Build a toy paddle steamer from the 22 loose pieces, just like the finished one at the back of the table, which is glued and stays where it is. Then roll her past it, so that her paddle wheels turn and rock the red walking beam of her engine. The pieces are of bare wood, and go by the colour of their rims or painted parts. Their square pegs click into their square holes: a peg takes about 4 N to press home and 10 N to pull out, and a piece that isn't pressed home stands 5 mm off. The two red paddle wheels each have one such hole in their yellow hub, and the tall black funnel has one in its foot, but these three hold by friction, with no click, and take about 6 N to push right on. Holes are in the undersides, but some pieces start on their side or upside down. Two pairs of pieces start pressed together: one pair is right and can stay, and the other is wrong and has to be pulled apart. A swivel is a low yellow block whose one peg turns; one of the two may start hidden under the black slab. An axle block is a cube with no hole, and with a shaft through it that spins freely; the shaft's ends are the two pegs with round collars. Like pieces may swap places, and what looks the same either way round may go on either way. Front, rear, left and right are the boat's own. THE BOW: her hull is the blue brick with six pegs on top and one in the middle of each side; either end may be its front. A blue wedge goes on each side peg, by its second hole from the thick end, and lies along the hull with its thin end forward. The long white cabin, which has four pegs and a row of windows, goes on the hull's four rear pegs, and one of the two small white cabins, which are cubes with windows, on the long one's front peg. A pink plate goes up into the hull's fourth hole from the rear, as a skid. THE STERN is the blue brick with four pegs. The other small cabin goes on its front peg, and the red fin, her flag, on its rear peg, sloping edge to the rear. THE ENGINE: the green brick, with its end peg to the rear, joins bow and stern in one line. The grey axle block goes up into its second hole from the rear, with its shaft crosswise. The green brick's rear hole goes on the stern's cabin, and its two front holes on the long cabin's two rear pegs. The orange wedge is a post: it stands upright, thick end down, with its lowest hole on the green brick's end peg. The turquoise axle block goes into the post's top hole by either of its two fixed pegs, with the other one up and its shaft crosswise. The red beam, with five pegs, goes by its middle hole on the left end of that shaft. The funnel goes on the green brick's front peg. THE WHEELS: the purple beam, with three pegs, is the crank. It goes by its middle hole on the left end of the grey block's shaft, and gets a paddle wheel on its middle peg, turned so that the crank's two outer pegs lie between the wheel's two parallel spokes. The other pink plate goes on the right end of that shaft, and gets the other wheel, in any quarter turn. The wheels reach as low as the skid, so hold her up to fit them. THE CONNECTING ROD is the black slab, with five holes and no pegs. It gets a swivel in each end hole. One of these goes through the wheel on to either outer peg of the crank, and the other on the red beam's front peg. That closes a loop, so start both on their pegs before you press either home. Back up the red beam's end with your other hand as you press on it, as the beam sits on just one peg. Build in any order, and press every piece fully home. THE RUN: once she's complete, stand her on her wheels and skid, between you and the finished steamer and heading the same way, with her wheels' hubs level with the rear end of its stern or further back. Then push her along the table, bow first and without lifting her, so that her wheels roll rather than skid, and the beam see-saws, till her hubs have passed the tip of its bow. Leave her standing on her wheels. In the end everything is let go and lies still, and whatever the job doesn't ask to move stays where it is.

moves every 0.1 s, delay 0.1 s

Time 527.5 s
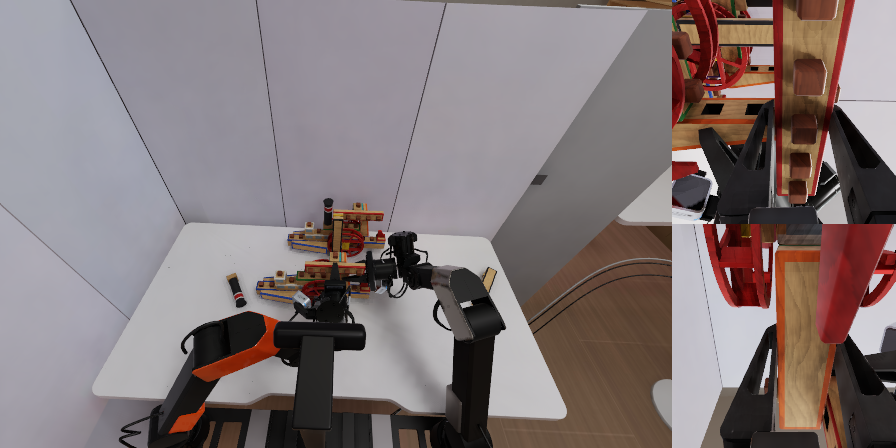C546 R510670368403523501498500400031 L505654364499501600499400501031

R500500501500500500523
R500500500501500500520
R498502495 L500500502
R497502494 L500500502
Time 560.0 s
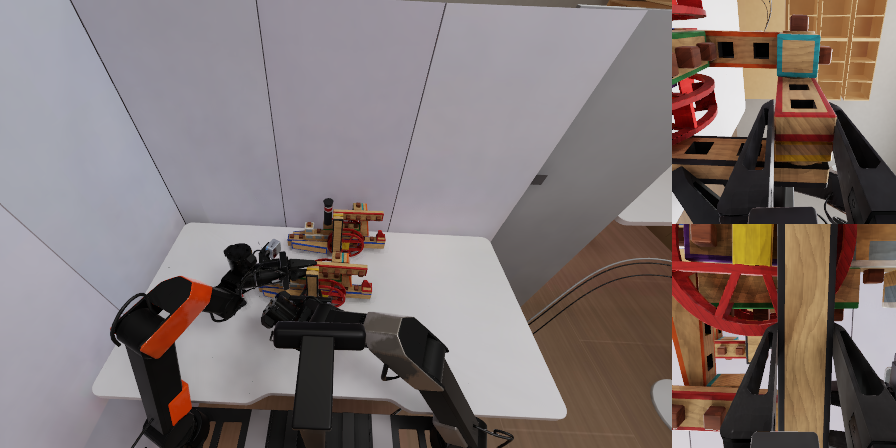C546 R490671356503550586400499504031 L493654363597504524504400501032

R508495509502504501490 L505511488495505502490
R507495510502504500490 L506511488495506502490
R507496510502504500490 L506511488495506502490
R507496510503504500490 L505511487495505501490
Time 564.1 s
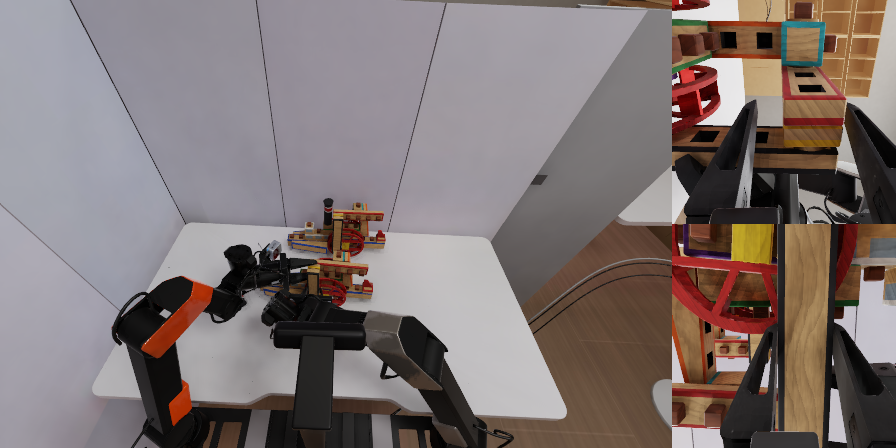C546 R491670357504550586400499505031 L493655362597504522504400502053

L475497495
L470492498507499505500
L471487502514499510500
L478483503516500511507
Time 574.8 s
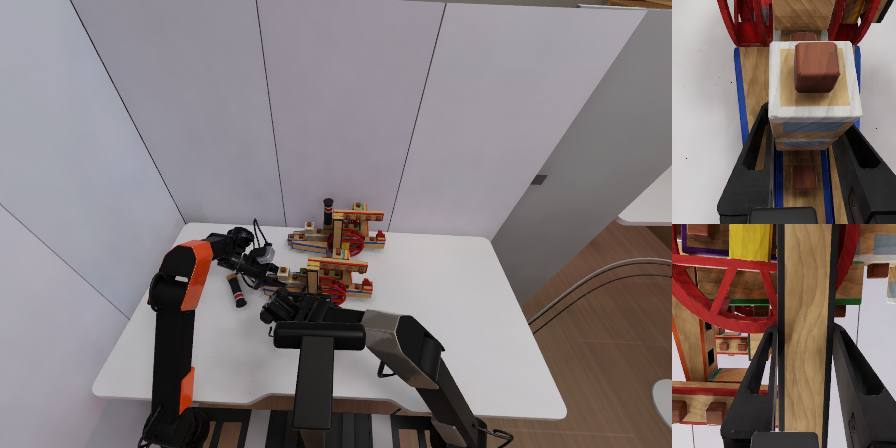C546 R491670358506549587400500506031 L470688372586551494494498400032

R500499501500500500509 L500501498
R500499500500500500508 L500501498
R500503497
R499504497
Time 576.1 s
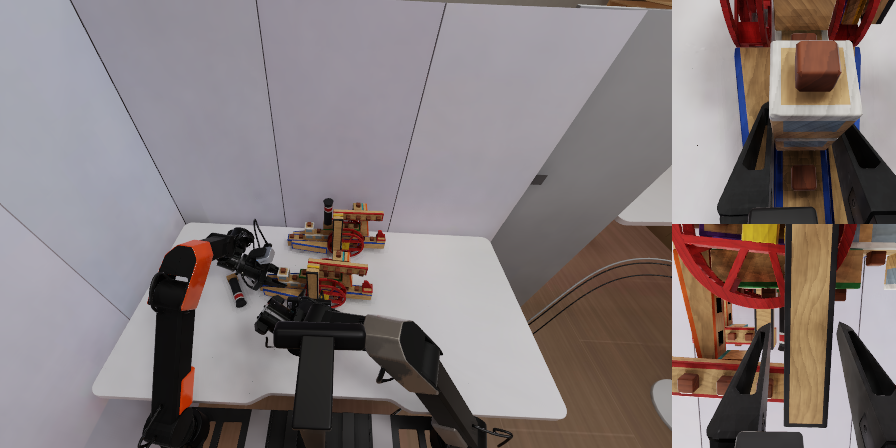C546 R492665351508547588400501509040 L470688372586550493493498400032

R527517490504505484500
R531518490505505482500
R533514491505506486500
R534508491505507492500
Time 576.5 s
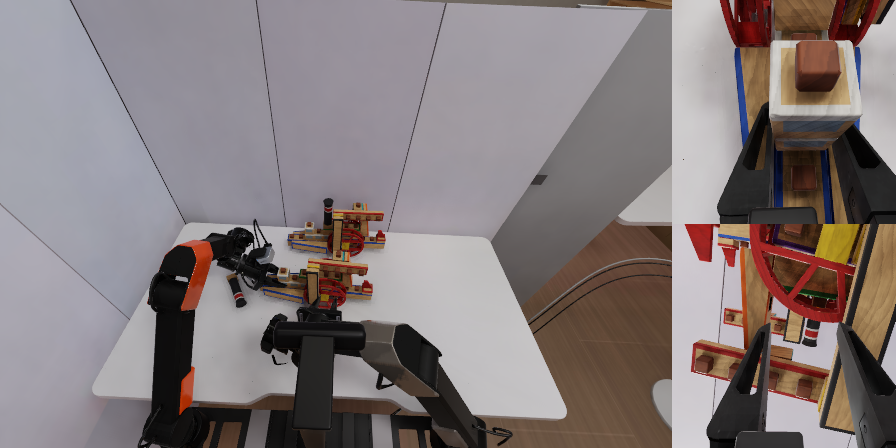C546 R503670348523539589403517517040 L470688372586550493493497400032

R535503493505508495500
R537500494505509501500
R537498495504509505500
R534495497503509506500
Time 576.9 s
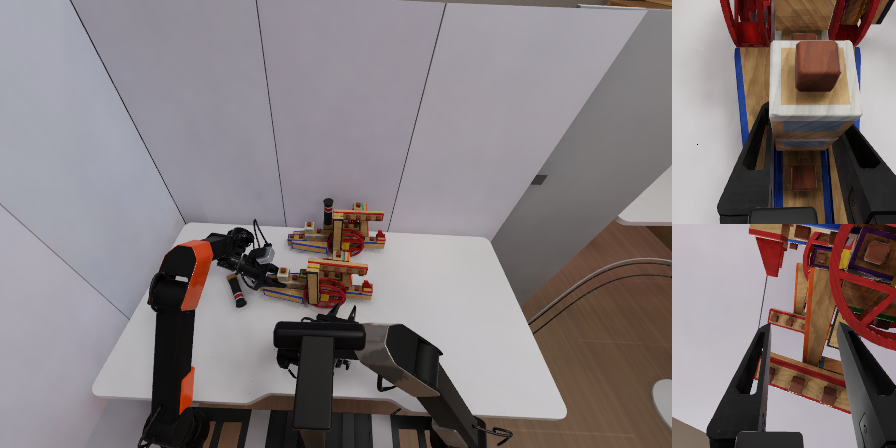C546 R516673346535533588406518530040 L470688372586550493493497400032

R534494496503509510500 L510501500
R535496494504510512500 L520501499
R526496495503508509500 L519501499
R526496495502508510500 L522501500503501501490
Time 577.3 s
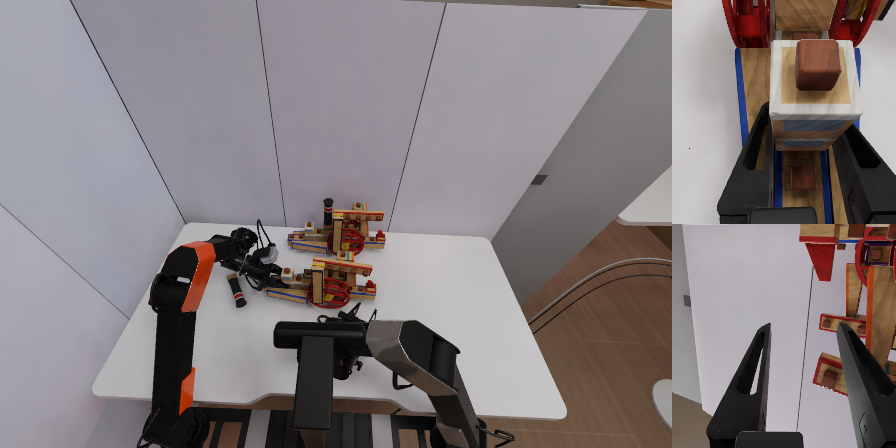C546 R529672344542534584410504543040 L473687371586550492494495400032

R531499493502511514500 L526501500
R536499492502512515500 L532501499503500501490
R535499492503512516500 L533501499504500501490
R533501491503513517500 L532501499503500500490
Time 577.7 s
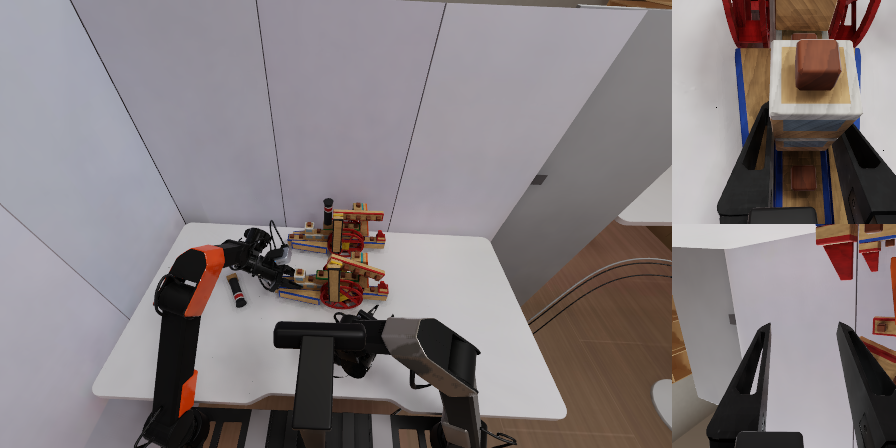C546 R541672342548539578418488557040 L483687370586550493495495400032

R532502491503513516500 L532501499
R530503491503512516500 L532501500
R529504491503512516500 L532500500
R528504490504513517500 L533500500
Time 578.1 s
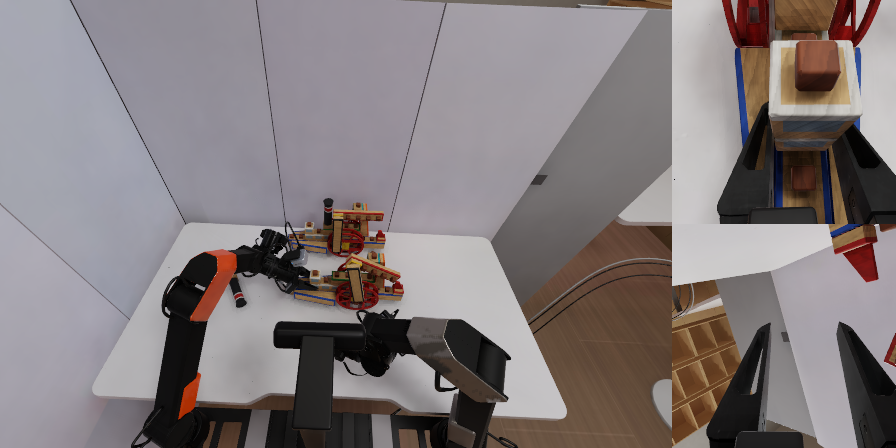C546 R554674338553548570434471569040 L495688370586550494496495400032

R527505490504513517500 L533500500
R516502494502508510500 L522500500
R513502495502507509500 L519500500502500500490
R512504494502508510500 L519500501
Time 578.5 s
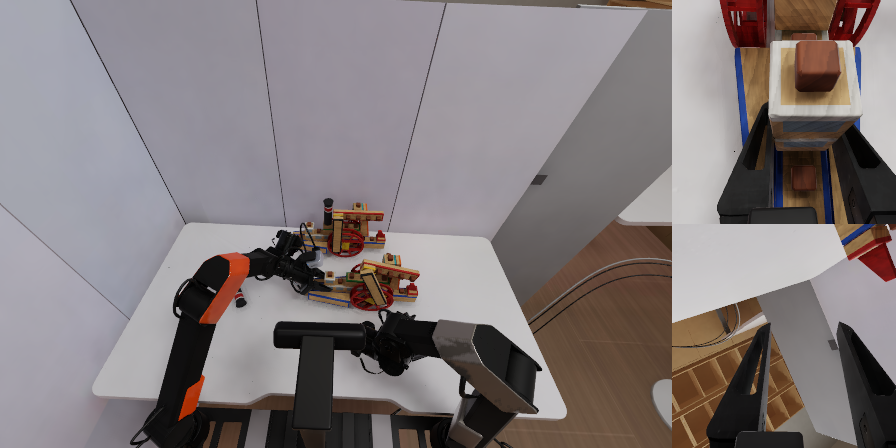C546 R563677335554555563453458577040 L505688369586551495497495400032

R514505494502508510500 L521500501
R508502496502504507500 L513500501
R506501497502504506500 L511500501
R505502497502504506500 L511500501
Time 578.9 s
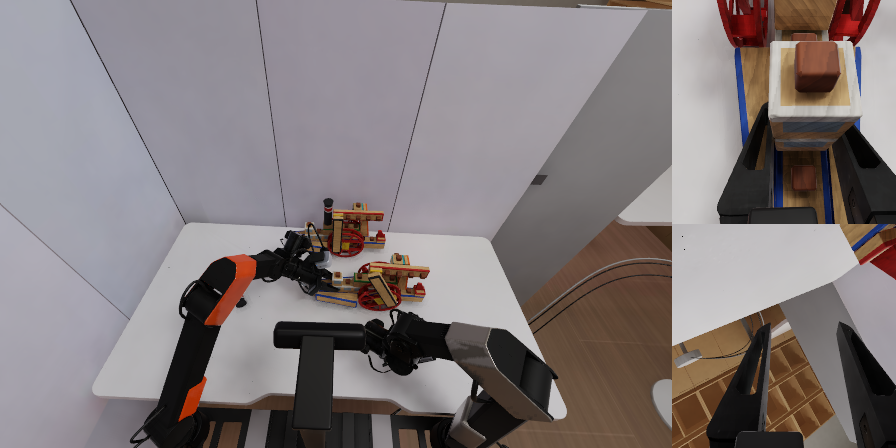C546 R567678333554559560464453580040 L510688369586551495497496400032

R506503497501504505500 L512499501
R505502497501504505500 L510499501
R504502498501504505500 L510500501
R504502498501503505500 L510500501
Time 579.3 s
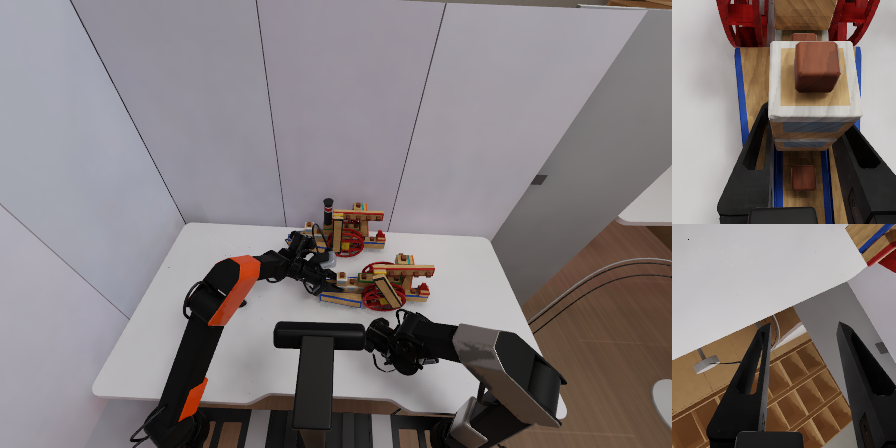C546 R569679332554562557470450582040 L514688369586551495497496400032

R505502498502503505500 L510499501
R503501498502502503500 L507499501
L504500501
L502499502
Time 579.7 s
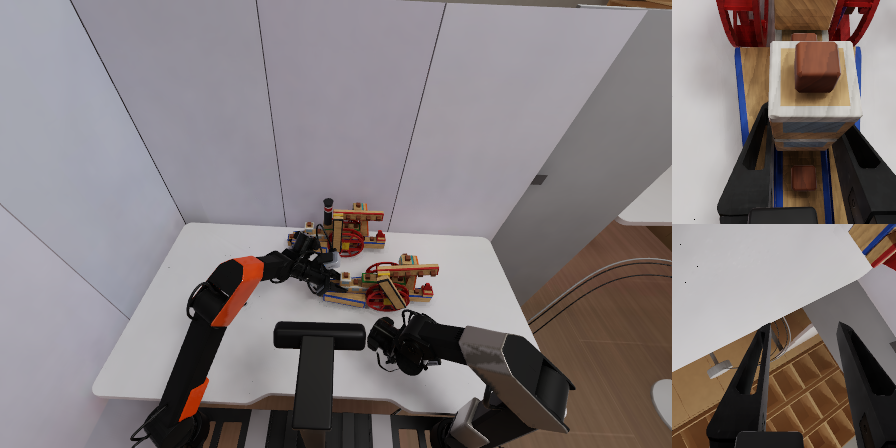C546 R571680332553563556476448582040 L516688369586551495497496400032

L502499501
L502499502
L501499502
hold
hold
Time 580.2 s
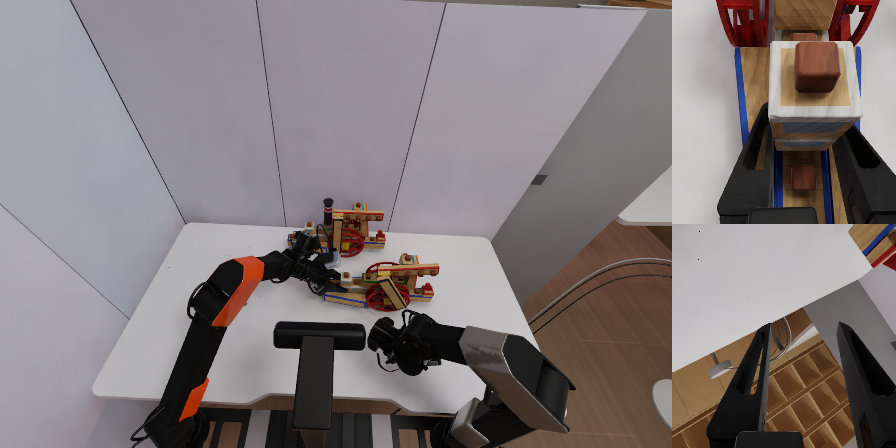C546 R571680331553563556476448582040 L516688369586551495497496400032

R507504497501506507500 L512499501
R514509493502511512500 L523499500501499499490
R519509490502514514500 L526500499
R518509489502514515500 L522500499
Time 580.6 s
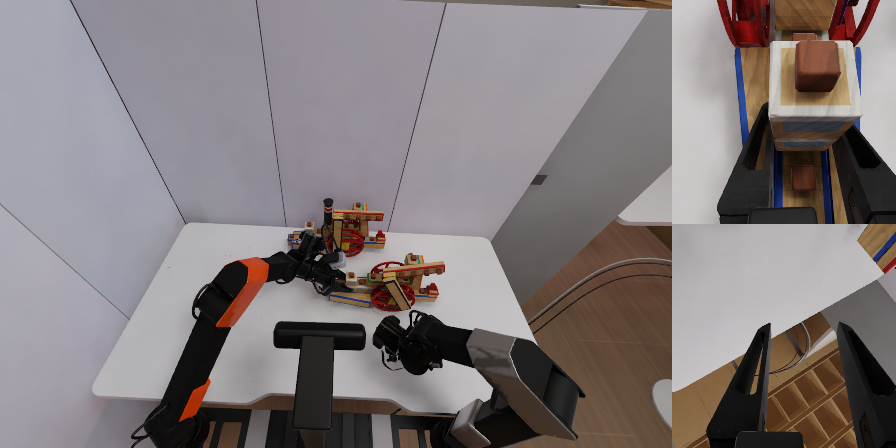C546 R575683329551569551492445583040 L523688369586551496497497400032

R517508490503515515500 L515500500
R516508490504515514500 L512499500
R515509491503515514500 L506499500
R514509491502515514500
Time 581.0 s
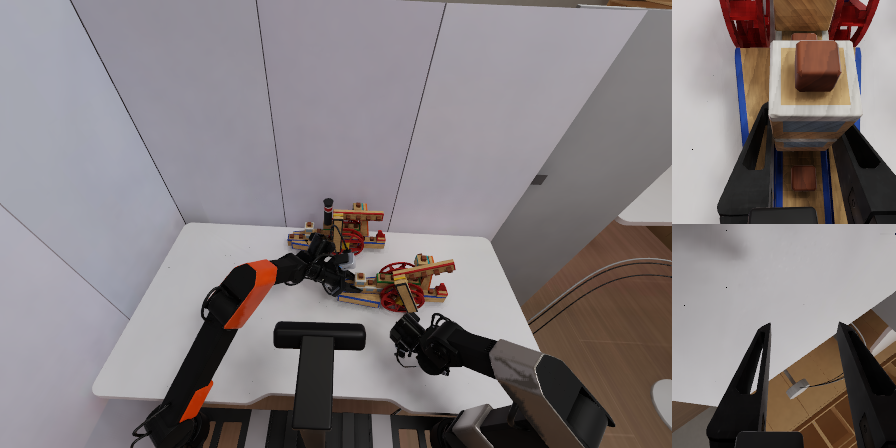C546 R580687325546578543520444580040 L528688369586550496497498400032

R513508491503515514500
R512507491503515514500
R511507491503515514500
R510506492503516513500
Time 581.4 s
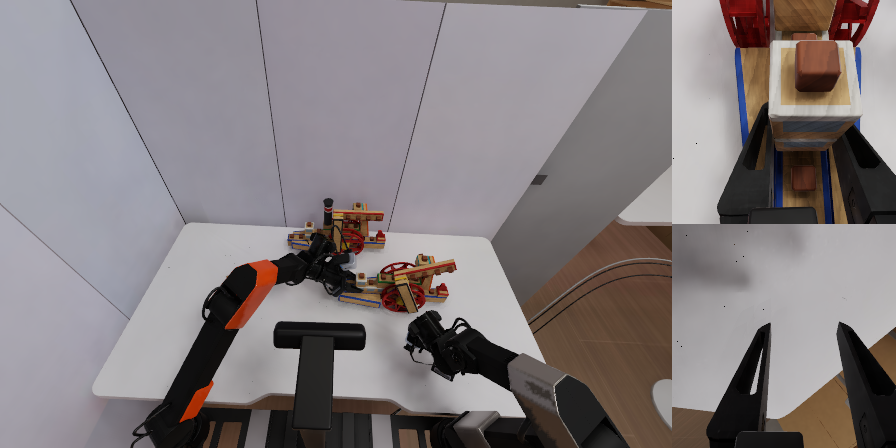C546 R584691322539584537543448573040 L528688369586550496497497400032

R509506492502516513500
R508506493502515514500
R508505493502515514500
R507503494502516513500
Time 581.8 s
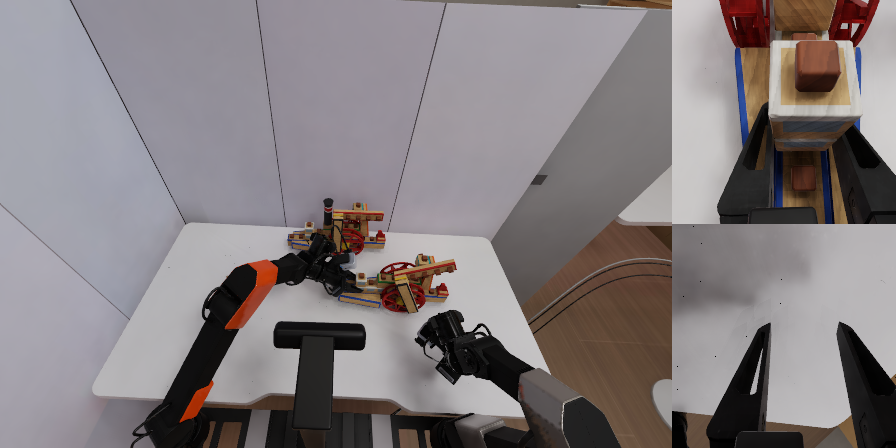C546 R587694319529590531567457561040 L528688369586550496497497400032

R506502495502516513500
R504501496502515513500
R504500497502515513500
R503498498502515514500
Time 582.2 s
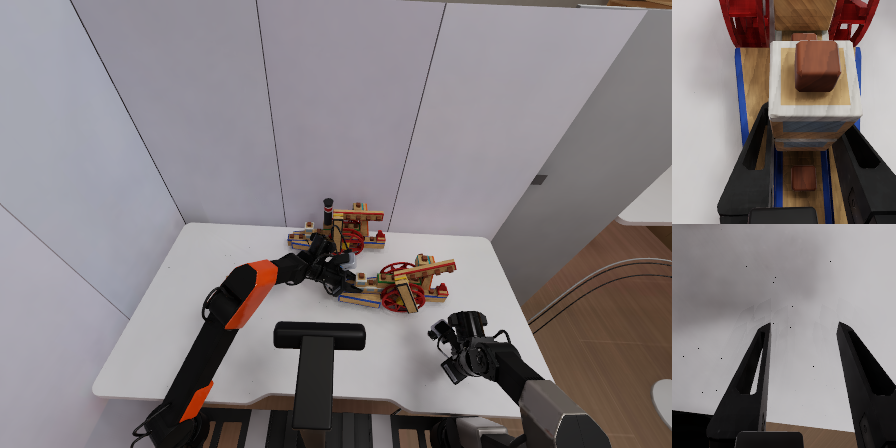C546 R588695317517594528585471544040 L528688368586550496497497400032

R503496500503514514500
R503493502503514514500
R503490505504514514500
R503487508505513514500
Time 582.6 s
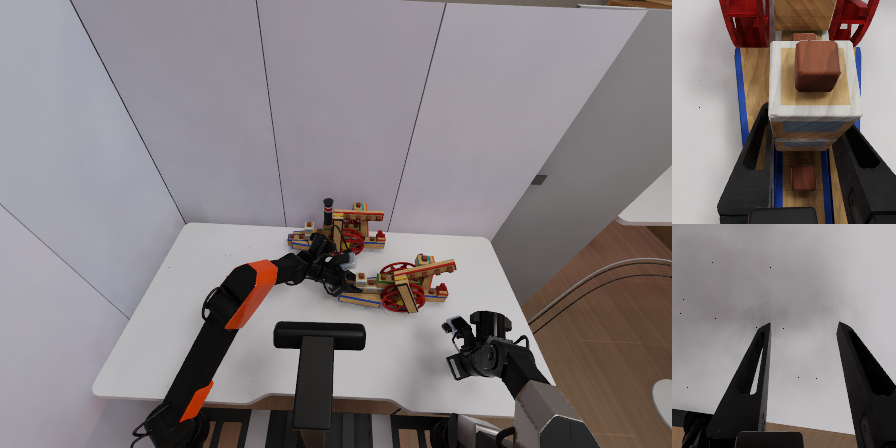C546 R588693317503595531596489526040 L528688368586550496497497400032

R504481512507511514500
R504476515508511514500
R504472519510507511500
R502470520511503507500
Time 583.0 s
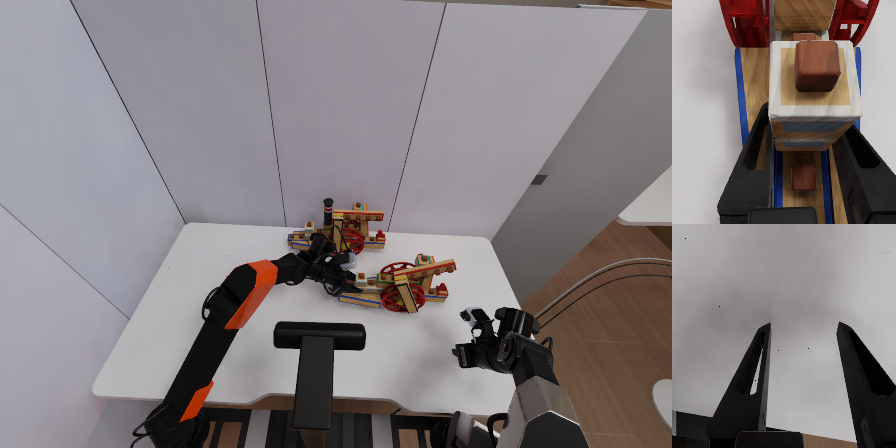C546 R589685322489590542599506512040 L528688368586550496497497400032

R501470519510502505500
R497469519511499502500
R494469519511497499500
R492471518511495497500
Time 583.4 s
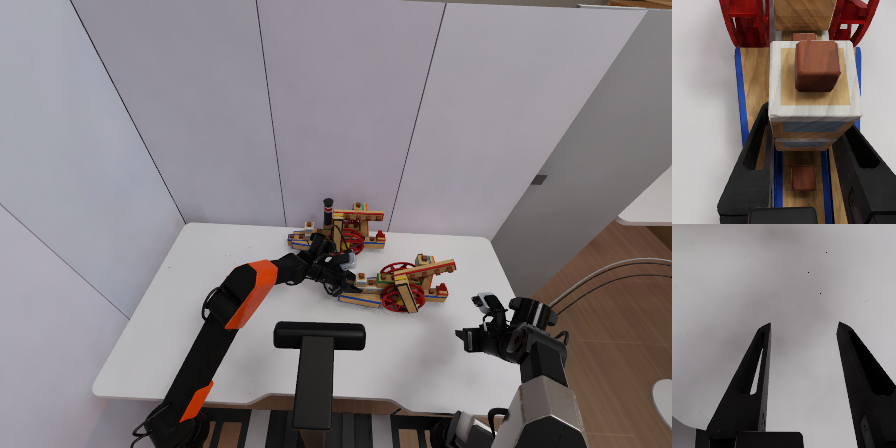C546 R588672331485582556599510512040 L528688368586550496497497400032

R493478513509496497500
R493483509507496498500
R492484508506496498500
R492485508506497497500
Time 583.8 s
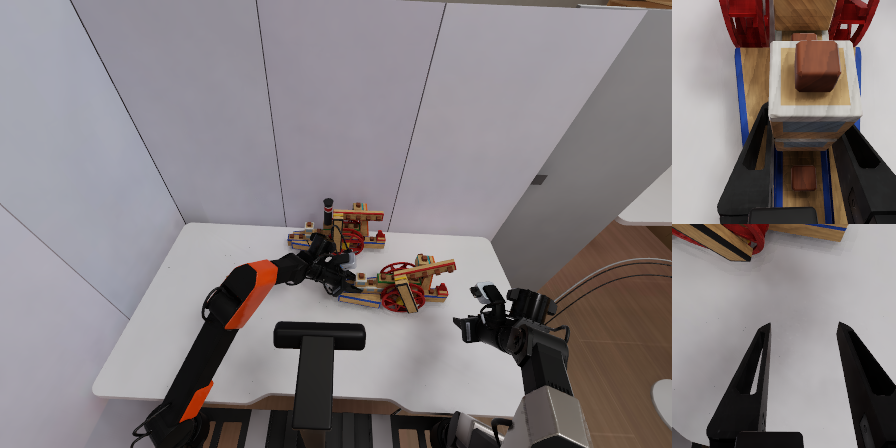C546 R586666335484577562598506517040 L528688368586550496497497400032

R493487506505497497500
R495490504504497498500
R497491504503498498500
R497492504503499498500
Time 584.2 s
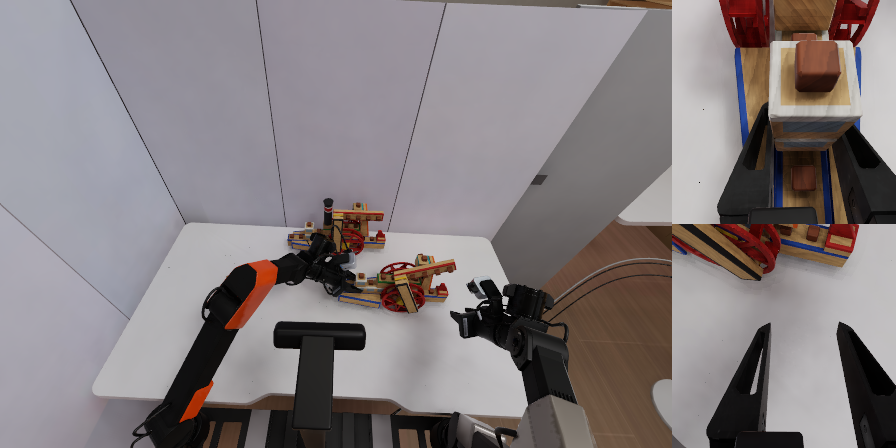C546 R583661337484573566598502521040 L528688368586550496497497400032

R496492504503499499500
R496492504503498499500
R497493504502498498500
R499496502
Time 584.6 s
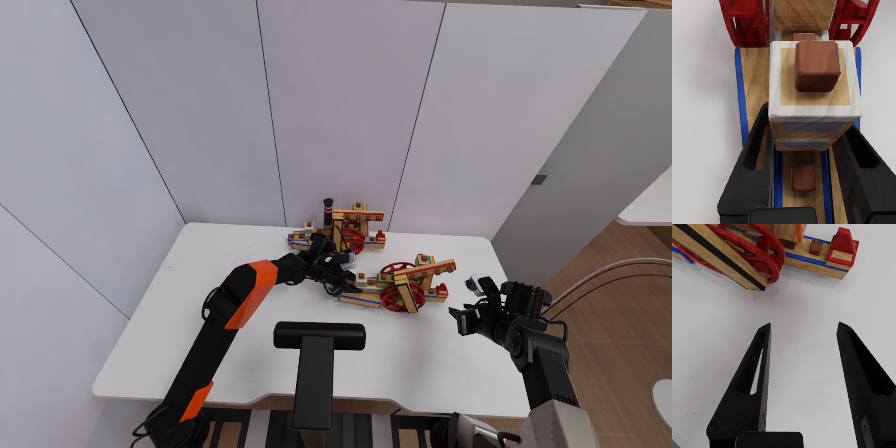C546 R582659338484571568597500523040 L528688368586550496497497400032

hold
hold
hold
L500500500500500500522
L500500500500500500522
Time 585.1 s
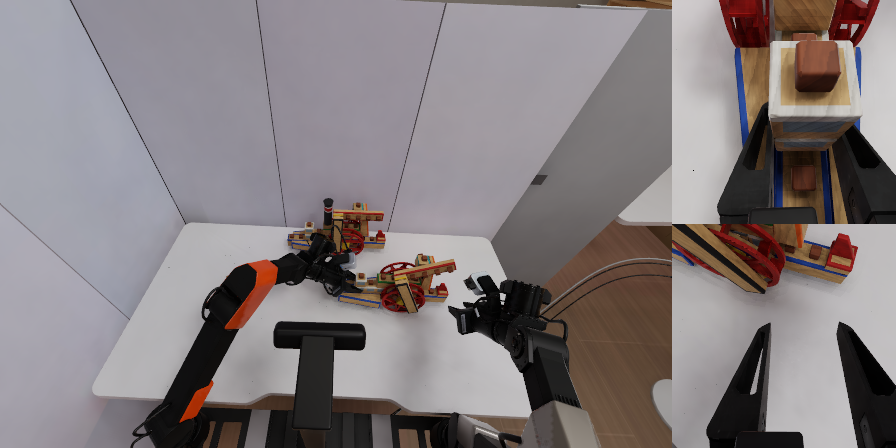C546 R582658339484571569597500524040 L527688368586551496497497400033

L500500500500500500519
L501498501
L501498501
L501498501
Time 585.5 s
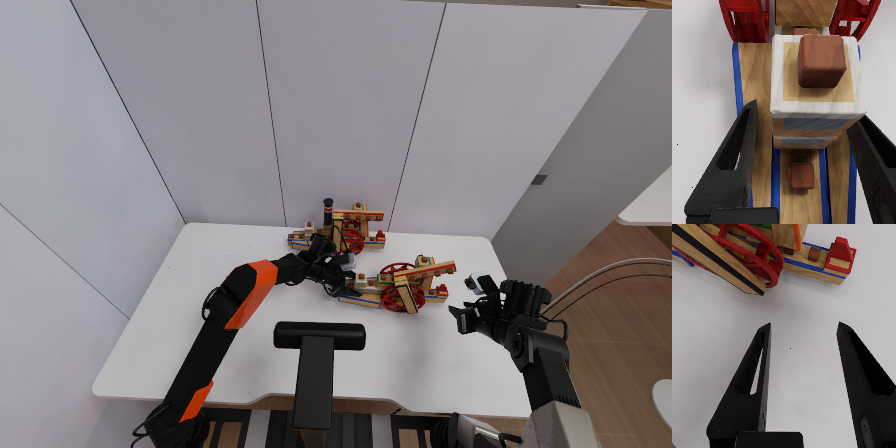C546 R582658339484571569597499524040 L527688368586551496497496400052

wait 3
L489493501
L478487501
L467485503506499503500
L461485506511498505500
L468487503509498505500
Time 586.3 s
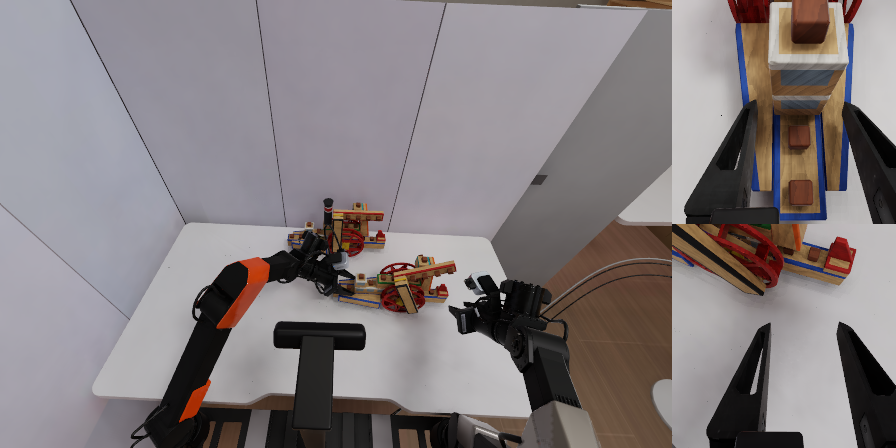C546 R582658339484571569597499524040 L520687368584554497497500400052

L468490503511499507507
L464495504514500510507
L474496502509499506500
L473494503509500507500
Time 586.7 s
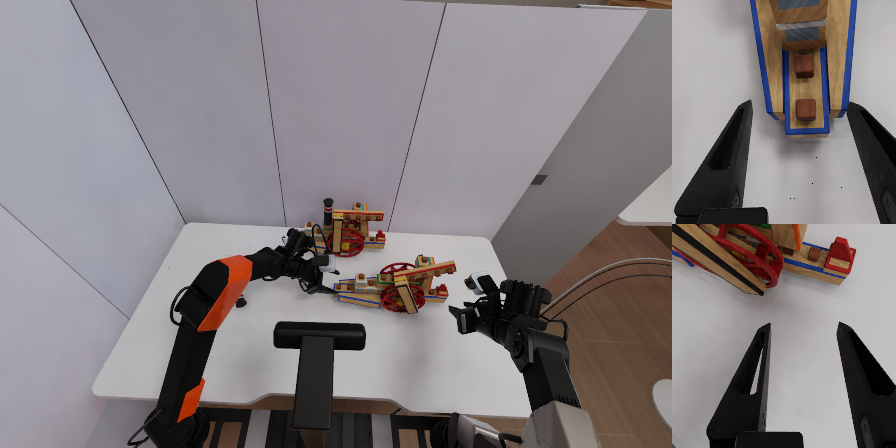C546 R582658339484571569597499524040 L508685370578562507496515401059

L467497503513502511500
L474497503508500508500
L473496502508500508500
L467498503511503512500
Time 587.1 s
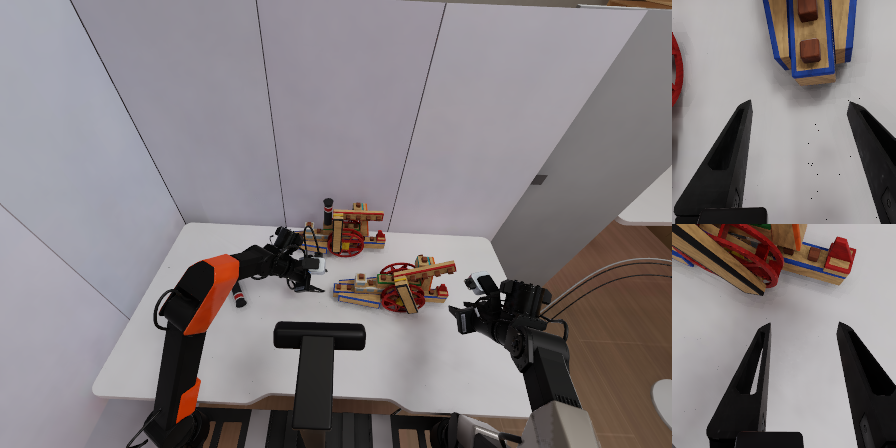C546 R582658339484571569597499524040 L497685371570570515491530405059

L474498501507501508500
L474496503507501508500
L466499503510504513500
L474498502506502509500
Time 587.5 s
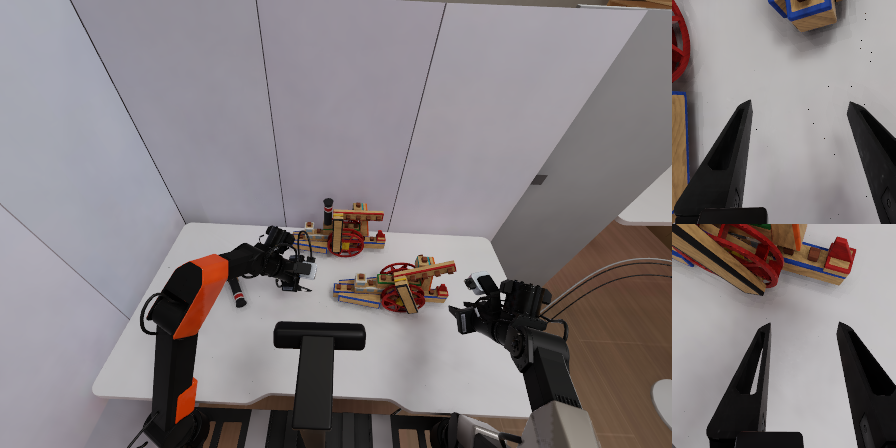C546 R582658339484571569597499524040 L487686372561577520483538409059

L474497502505502509500
L467499503508505514500
L474499503505503510500
L474496503505503510500
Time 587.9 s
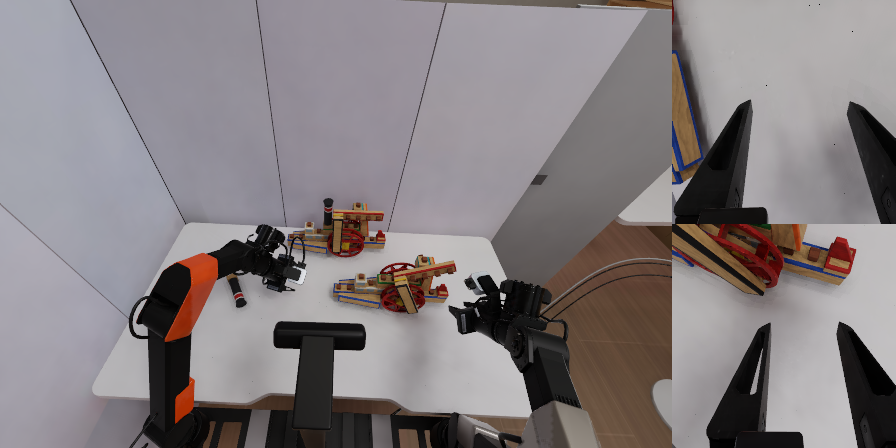C546 R582658339484571569597499524040 L476686372549584524471542414059

L468498503506506514500
L460499504506507516500
L460498504505507516500
L460499504504508517500
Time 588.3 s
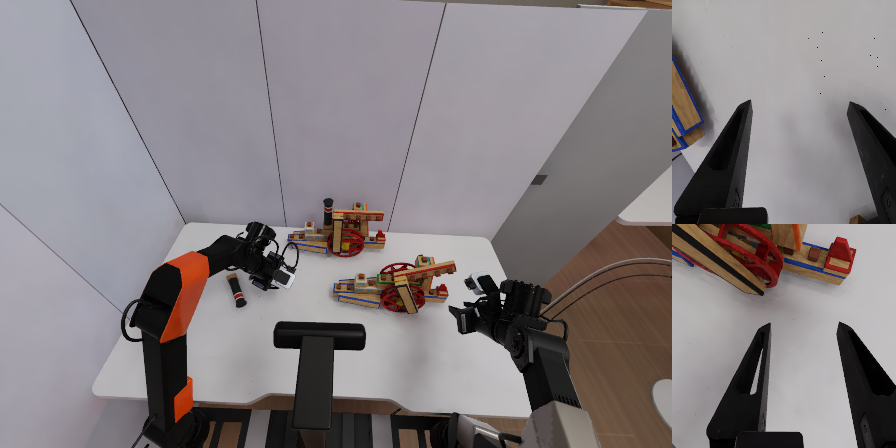C546 R582658339484571569597499524040 L464686374535590527455541421059

L460499504503509517500
L460499504501509517500
L460500503500509517500
L461501504499509516500
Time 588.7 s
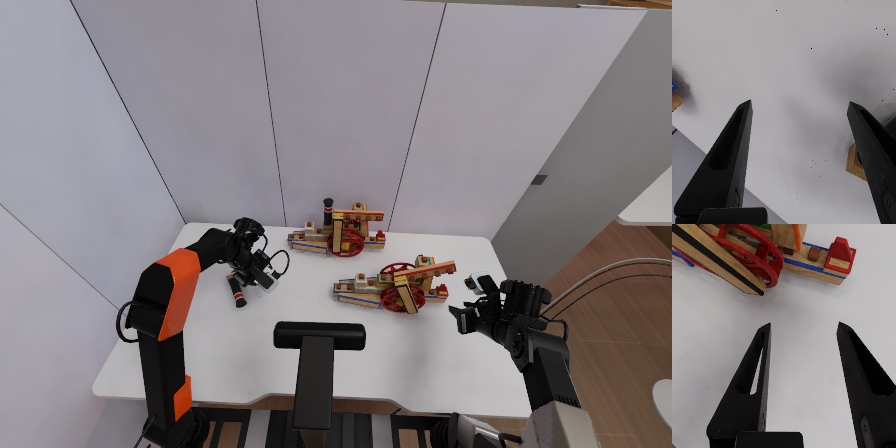C546 R582658339484571569597499524040 L447686375514595528433529432059

L462502503498509516500
L476502502498505510500
L479502501497504508500
L478502502497506509500
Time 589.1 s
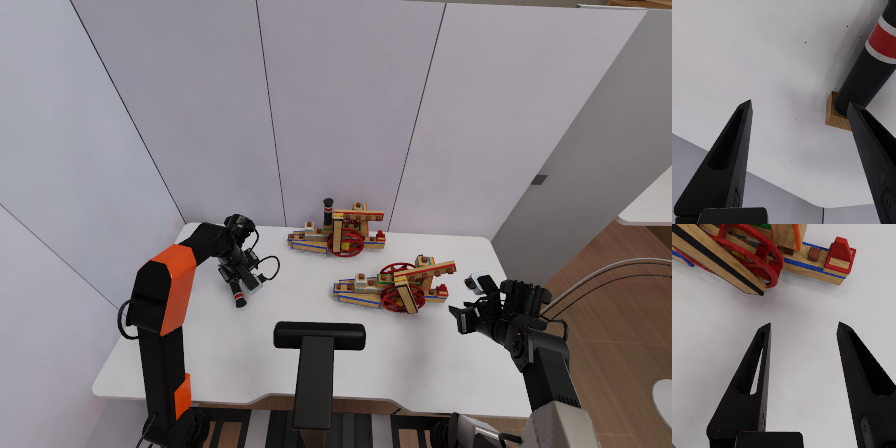C546 R582658339484571569597499524040 L437686376502597525423517438059

L476502502497506509500
L484502501498504506500
L488504501498502505500
L489505502498502504500
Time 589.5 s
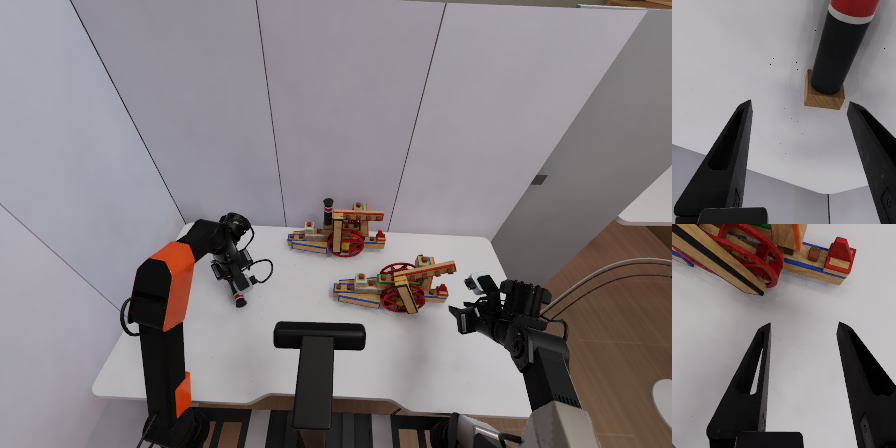C546 R582658339484571569597499524040 L430687377493597523417507444059

L489505502498503504500
L490505501498502503500
L491505500498502503500
L491505501498502503500
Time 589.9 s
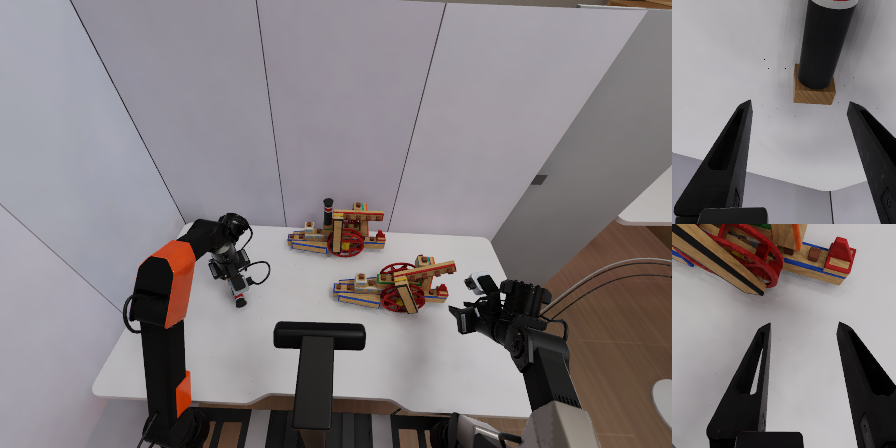C546 R582658339484571569597499524040 L427688377490597522415503447059

L491504501498502503500
L492504500
L495502500
L497501500
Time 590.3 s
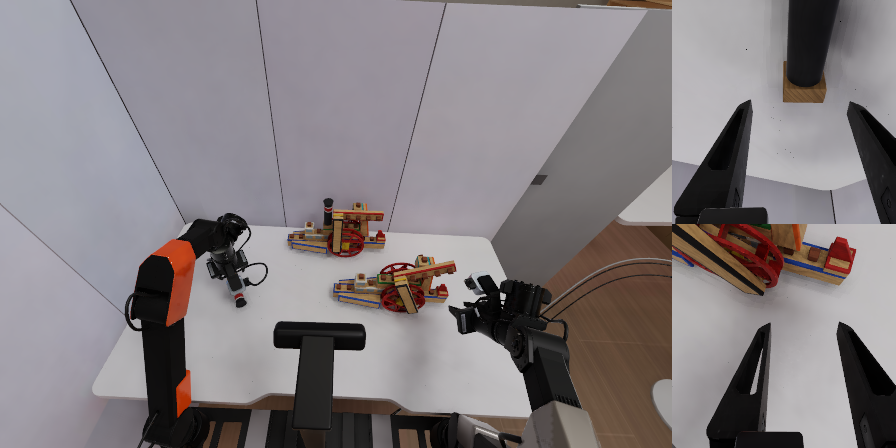C546 R582658339484571569597499524040 L425689377488597520414500449059

hold
hold
hold
hold
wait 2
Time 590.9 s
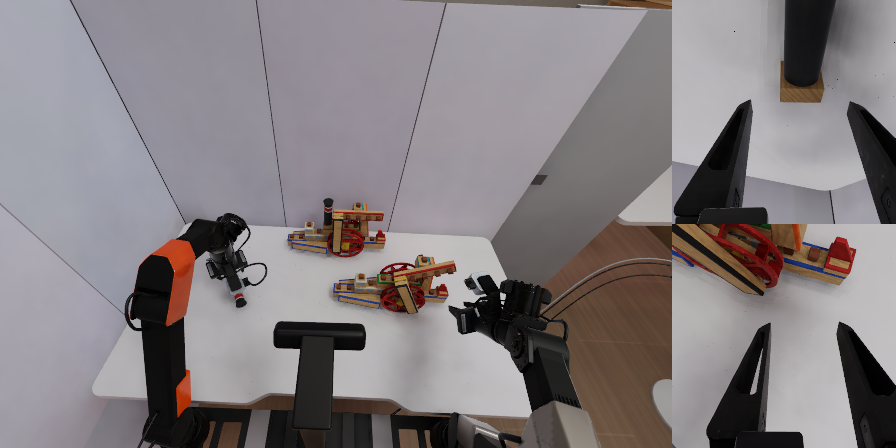C546 R582658339484571569597499524040 L424689377487597520414499449059

hold
L498509502
L496516503500500501500
L496518503
L497516502
L498512503
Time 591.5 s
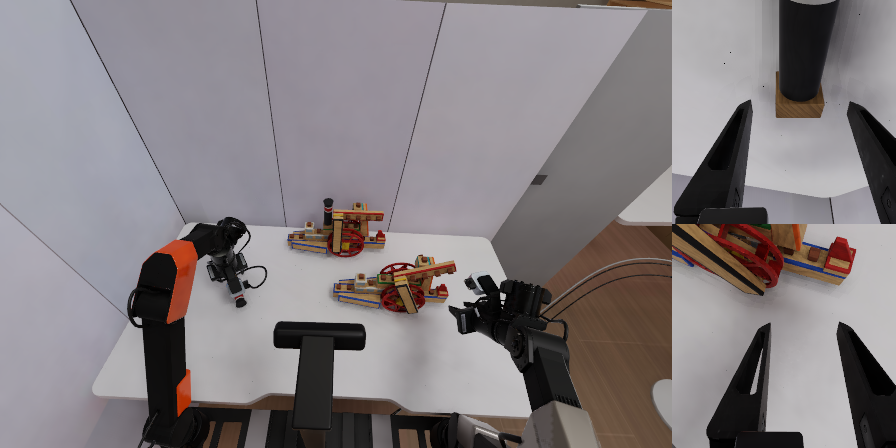C546 R582658339484571569597499524040 L423694378486597520414498449059

L499510502
L500509502
L500508502
L500506502
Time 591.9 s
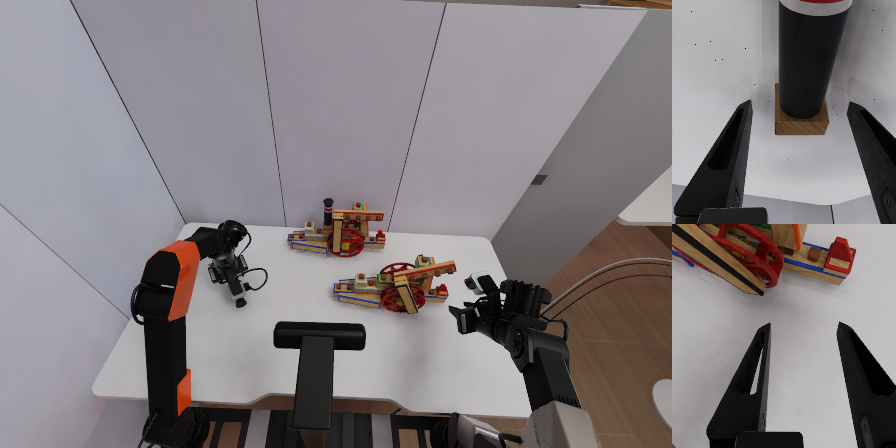C546 R582658339484571569597499524040 L423698379486597520414498449059

L500506502
L499506502
L500504501500500500460
L500502501500500500460
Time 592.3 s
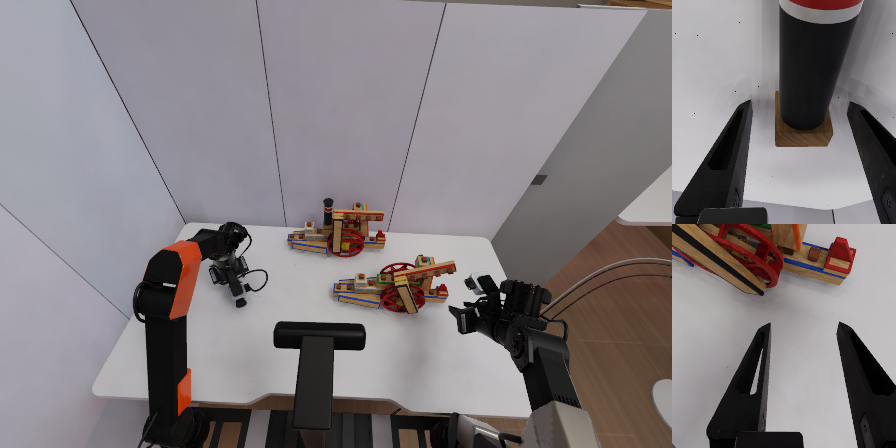C546 R582658339484571569597499524040 L422700380486597519414498449046

L501500501500500499460
L501500501500500499469
L500500500500500500469
L500501500500500500469
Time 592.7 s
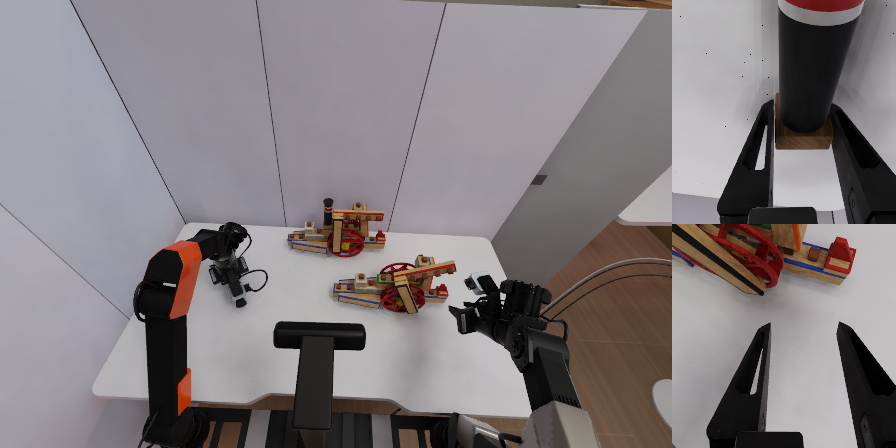C546 R582658339484571569597499524040 L422700380486597519414498449032

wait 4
L502488500
L504476499500500499490
L516473494501497494490
L528475489503495489490
L529481487502496489490
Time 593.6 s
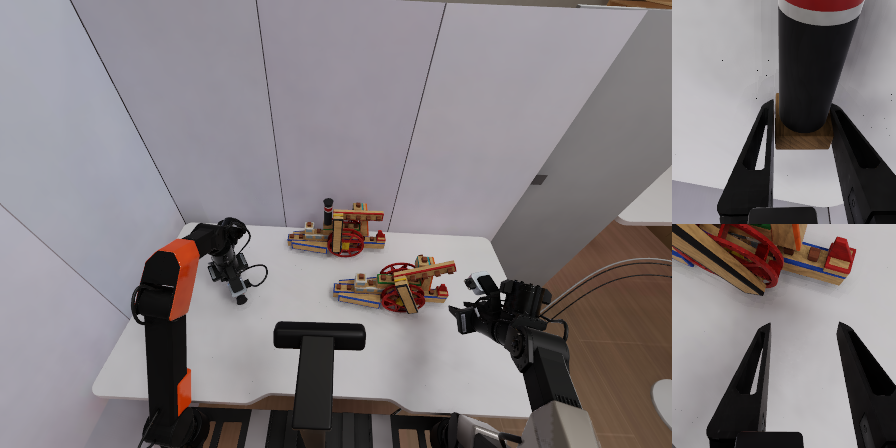C546 R582658339484571569597499524040 L426694378493598519417504445032

L530483485501496489490
L532485482500495488490
L533486482500496489490
L534486482499496489490
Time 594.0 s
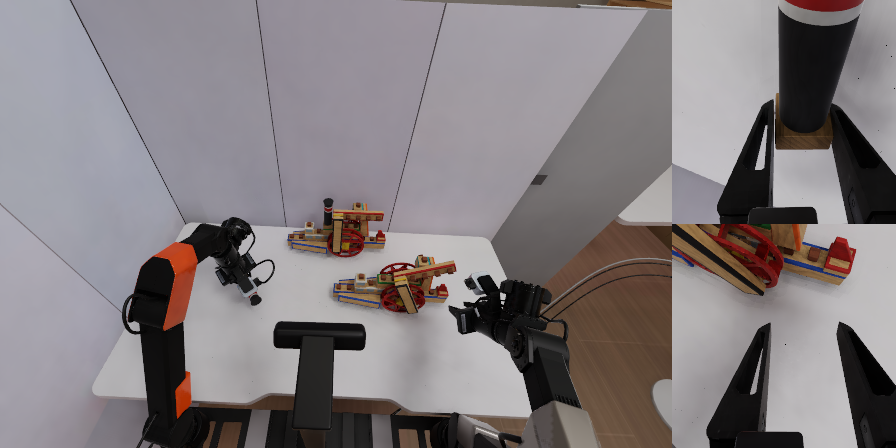C546 R582658339484571569597499524040 L436690373505598518422515439032

L535485482498496488490
L533487482498496488490
L533487482497496489490
L534486481496496489490
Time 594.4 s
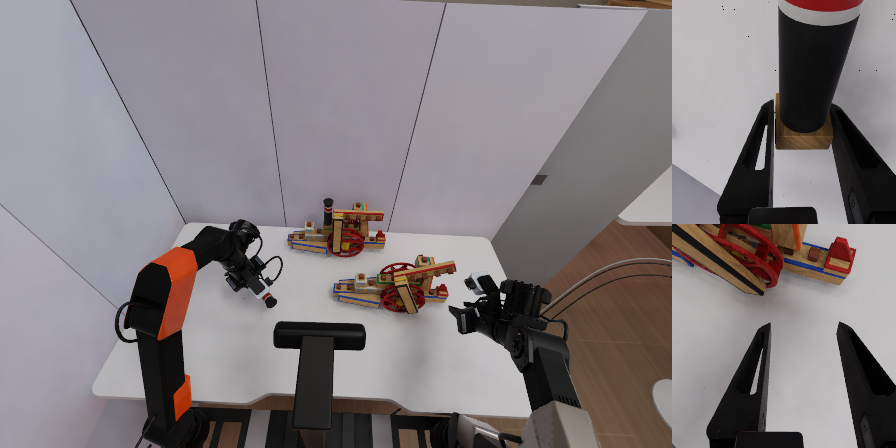C546 R582658339484571569597499524040 L449686367519597515431524432032

L533486482496496489490
R487500500502496500515 L533487482495496489490
R474501500504491499515 L534487481494496489490
R469501498505489498509 L533488482494497490490
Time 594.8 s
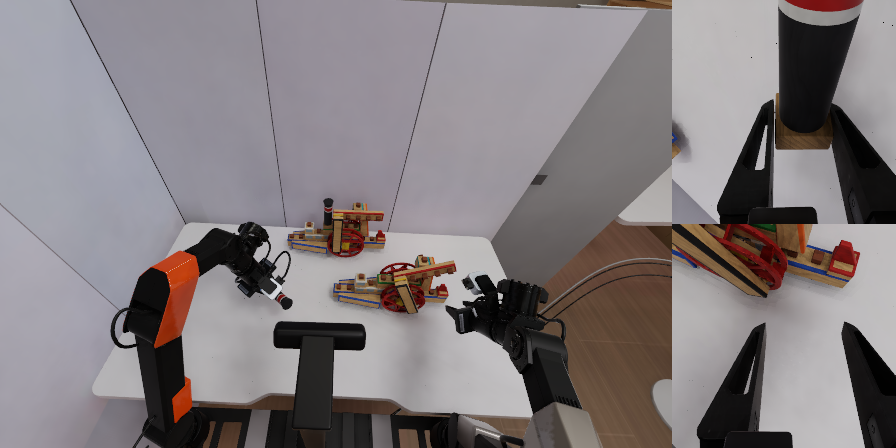C546 R579658339482570569596499526049 L461683361533594510441529425032

R466500497506488498500 L533487482493498490490
R462499497507487499500 L534486481492497490490
R463499497507487499500 L532488482492497491490
R463499497507486500500 L530489483492498492490
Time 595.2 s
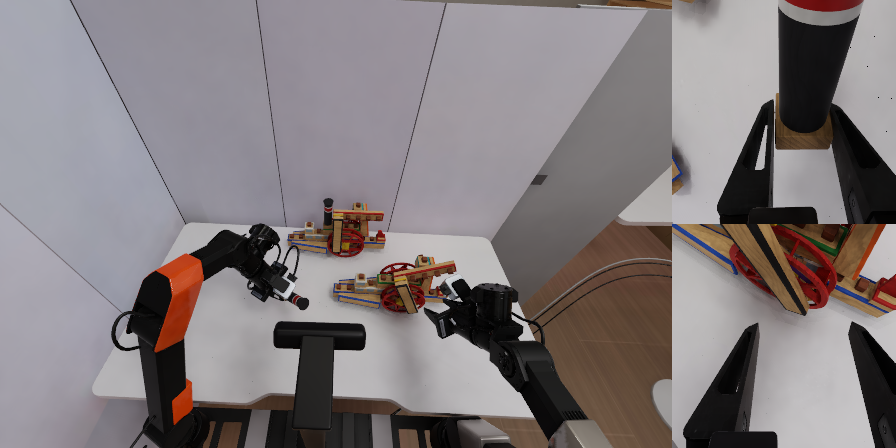C546 R564658339472565571590493542054 L475678354546589502451527417032

R462500497506486500500 L529490484491498492490
R464501497506487500500 L527491485492499493490
R463501497506487501500 L523493486493500495490
R461502497506487502500 L520493487493500496490
